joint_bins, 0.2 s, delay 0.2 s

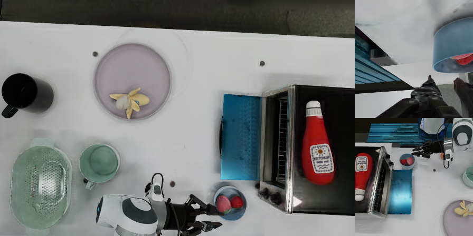R joints 41 25 -19 -157 -52 123 -1, 222 -144 91, -15 -88 -46, 98 -19 5, 24. Camera 491 34 1054, 5 -4 -100, 2 -100 4

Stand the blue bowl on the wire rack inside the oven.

127 129 127 128 127 129 129 72
